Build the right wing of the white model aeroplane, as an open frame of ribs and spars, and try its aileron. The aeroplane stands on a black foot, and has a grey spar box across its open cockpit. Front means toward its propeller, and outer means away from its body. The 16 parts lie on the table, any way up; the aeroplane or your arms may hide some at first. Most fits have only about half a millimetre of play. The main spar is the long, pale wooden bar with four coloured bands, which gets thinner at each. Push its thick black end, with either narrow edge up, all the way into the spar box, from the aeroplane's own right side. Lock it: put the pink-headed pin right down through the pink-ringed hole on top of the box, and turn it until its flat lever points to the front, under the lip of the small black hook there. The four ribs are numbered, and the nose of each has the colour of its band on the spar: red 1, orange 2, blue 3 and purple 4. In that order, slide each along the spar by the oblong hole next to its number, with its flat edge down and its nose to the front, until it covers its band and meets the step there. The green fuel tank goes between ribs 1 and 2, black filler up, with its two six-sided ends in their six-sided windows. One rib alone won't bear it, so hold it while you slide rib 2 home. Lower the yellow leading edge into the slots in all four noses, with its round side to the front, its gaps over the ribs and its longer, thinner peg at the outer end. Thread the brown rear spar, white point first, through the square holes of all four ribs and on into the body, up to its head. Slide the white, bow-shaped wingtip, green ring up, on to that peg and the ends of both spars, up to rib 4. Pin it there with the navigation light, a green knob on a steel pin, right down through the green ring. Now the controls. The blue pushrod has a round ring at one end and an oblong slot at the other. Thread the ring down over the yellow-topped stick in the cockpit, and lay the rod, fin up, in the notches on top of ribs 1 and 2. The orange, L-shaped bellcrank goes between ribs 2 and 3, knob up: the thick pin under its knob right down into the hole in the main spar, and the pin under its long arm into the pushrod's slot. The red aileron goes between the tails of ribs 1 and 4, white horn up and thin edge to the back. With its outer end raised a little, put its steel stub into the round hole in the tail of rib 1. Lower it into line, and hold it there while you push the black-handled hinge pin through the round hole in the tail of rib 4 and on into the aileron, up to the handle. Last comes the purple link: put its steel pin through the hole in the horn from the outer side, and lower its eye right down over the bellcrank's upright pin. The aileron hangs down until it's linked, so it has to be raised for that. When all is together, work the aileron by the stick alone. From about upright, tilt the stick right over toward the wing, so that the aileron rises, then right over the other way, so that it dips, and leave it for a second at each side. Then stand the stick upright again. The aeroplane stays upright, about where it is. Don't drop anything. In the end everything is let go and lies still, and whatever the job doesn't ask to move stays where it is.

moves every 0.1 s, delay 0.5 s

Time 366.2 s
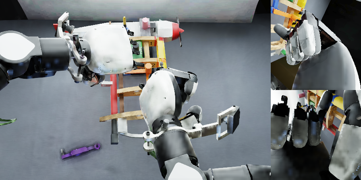C564 R526640318531591529545513411022 L480645333517596476594492534022

R530530529503521490500 L480518471497466498500
R513527522503518492500 L481521471496466496500
R502520514503513494500 L483525470495466496500
R496515509503509495500 L482528470495466497500
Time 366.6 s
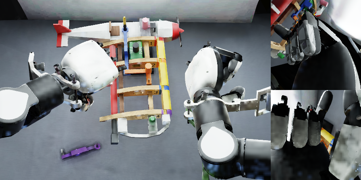C564 R552644331547585523529509405022 L472648323535592482565490576022

R496511505502507497500 L489529472496471496500
R496509504502505498500 L491528476496476497500
R497504502501503499500 L493524483497482499500
R497502500 L494520488498485499500
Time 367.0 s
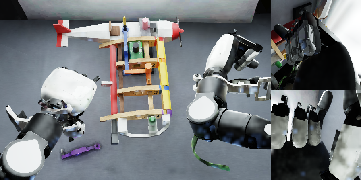C564 R566653341563577510502511401022 L463655312546589498520492598022

R497501500 L497517491498489499500
L498514492498492500500
L500508496499496500500
L501504498
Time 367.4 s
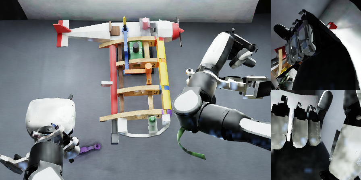C564 R566657344567574506493514401022 L457665303549586513479497598022

L501502499
hold
hold
hold
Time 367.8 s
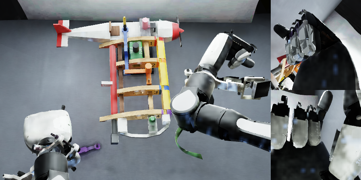C564 R565658344567574506493514401022 L455670299548586518465500594022

L502509501
L504516501
L505521499500499500500
L506521499
L506518499
L505514499499499500500
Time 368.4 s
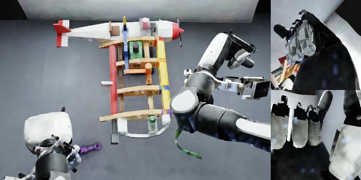C564 R565658344567574506493514401022 L455671299548586518465500594022

L504510500
L503508500
L501505499
L501502499
